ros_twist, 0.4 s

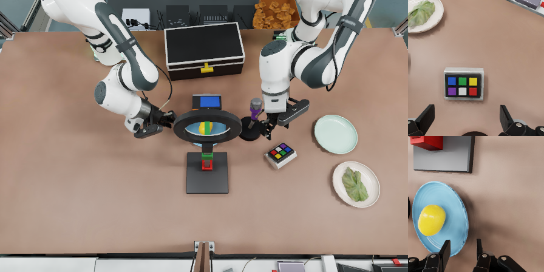R 472 -132 107, -4 50 -86, 9 -86 -50, 40. L 548 304 184, 42 26 -87, 54 -84 1, 89. Camera 820 19 943, -33 -1 -94, 0 100 -1

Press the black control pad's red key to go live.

right_twist: {linear: {x: 0.000, y: 0.000, z: 0.000}, angular: {x: 0.00, y: 0.00, z: 0.00}}
right_gripper: {position: 0.040}
left_twist: {linear: {x: 0.000, y: 0.000, z: -0.001}, angular: {x: 0.00, y: 0.00, z: 0.00}}
left_gripper: {position: 0.088}
